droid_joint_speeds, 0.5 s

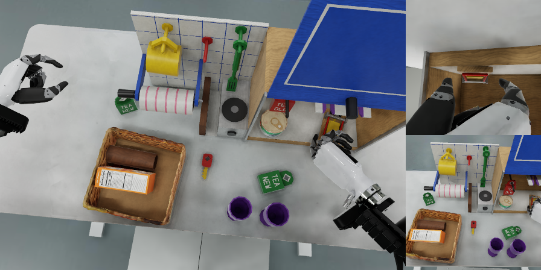R joints 4 -35 69 89 145 -28 9, 444 -290 48, 81 -21 -55, 24 97 -2, 64, tips -3 127 207, 1 192 208, -19 118 166, -41 124 160, -62 131 156. L joints -17 69 -44 -91 54 22 -12, 469 337 173, 53 -75 -41, 84 39 38, 30, tips 13 118 201, 14 168 216, 27 115 170, 49 119 164, 70 124 158. Camera 176 0 757, 32 3 -95, 13 -99 1

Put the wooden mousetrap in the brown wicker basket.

[0.05, 0.12, 0.09, -0.14, -0.08, -0.11, 0.06, 0.25, 0.000, 0.000, 0.000, 0.000, 0.000, 0.000, 0.000, 0.000, 0.000, 0.000, 0.000, 0.000, 0.000, 0.000, 0.000, 0.00, 0.00, 0.00, 0.00, 0.00, 0.00, 0.00, 0.64, 0.000, 0.000, 0.000, 0.000, 0.000, 0.000, 0.000, 0.000, 0.000, 0.000, 0.000, 0.000, 0.000, 0.000, 0.000]
